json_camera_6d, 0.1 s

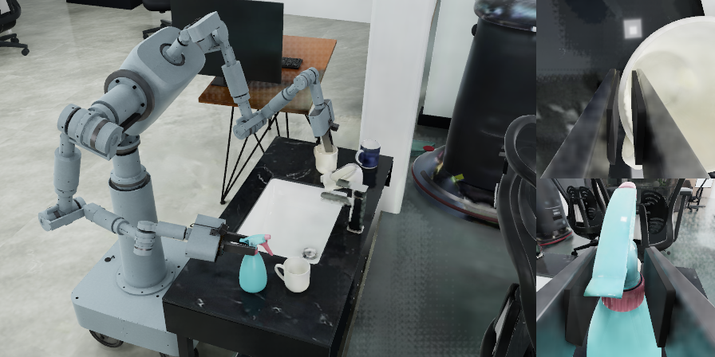R -47 193 1589, 98 19 -3, -13 56 -82, 30. L 239 -118 2168, 26 85 45, -39 52 -76, 8. Camera 1206, 0 -83 -56
{"right": {"position": [-0.047, 0.193, 1.589], "rotation": [0.139, -0.804, -0.578, -0.131, 0.564, -0.815], "gripper": 0.030}, "left": {"position": [0.239, -0.118, 2.168], "rotation": [0.884, -0.016, -0.468, -0.392, 0.520, -0.759], "gripper": 0.008}}

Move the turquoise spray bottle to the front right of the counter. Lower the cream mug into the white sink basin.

{"right": {"position": [-0.047, 0.193, 1.589], "rotation": [0.138, -0.805, -0.577, -0.130, 0.563, -0.816], "gripper": 0.000}, "left": {"position": [0.239, -0.118, 2.168], "rotation": [0.884, -0.018, -0.467, -0.391, 0.521, -0.759], "gripper": 0.000}}
